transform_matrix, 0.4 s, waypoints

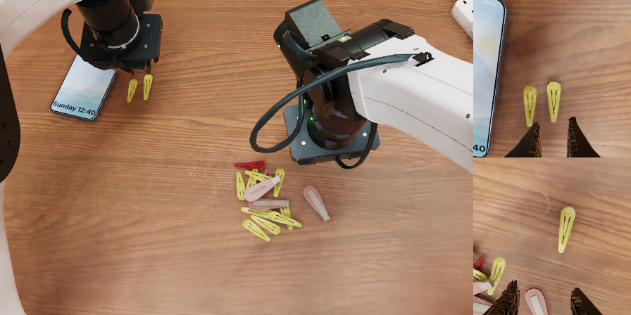R 322 -75 61, 18 6 -98, 21 -98 -3, 35. L 445 185 58, 14 0 -99, 0 -100 0, 17. Camera -6 -24 699, 44 8 -90, 7 -100 -6
right matrix: 0.961 0.208 0.181 0.322 0.200 -0.978 0.064 -0.075 0.191 -0.026 -0.981 0.061; gripper: 0.035
left matrix: 0.990 0.002 0.140 0.445 0.003 -1.000 -0.003 0.185 0.140 0.003 -0.990 0.058; gripper: 0.017

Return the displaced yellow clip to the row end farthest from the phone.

right matrix: 0.980 0.050 0.192 0.345 0.047 -0.999 0.022 -0.084 0.193 -0.013 -0.981 0.053; gripper: 0.036
left matrix: 0.990 0.002 0.140 0.444 0.003 -1.000 -0.003 0.185 0.140 0.003 -0.990 0.058; gripper: 0.016
